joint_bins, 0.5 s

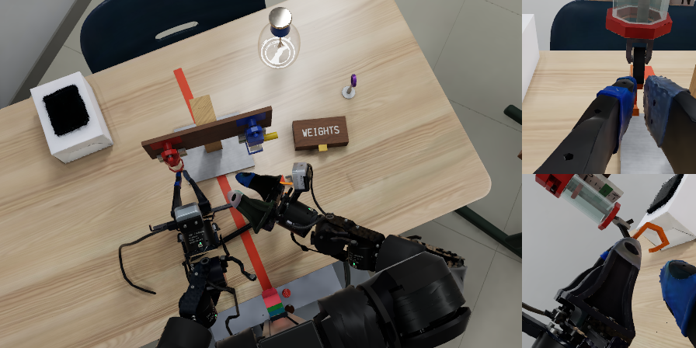R joints 0 28 -48 73 63 36 31, 280 -18 175, 75 64 15, 49 -39 -78, 70. L joints -6 -12 46 60 -35 25 -44, 346 68 140, 99 -10 6, -10 -99 2, 5. Camera 76 21 1105, 21 -9 -97, -39 -92 0

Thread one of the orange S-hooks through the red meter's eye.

128 128 128 128 128 128 128 195 134 110 134 174 128 147 179 0
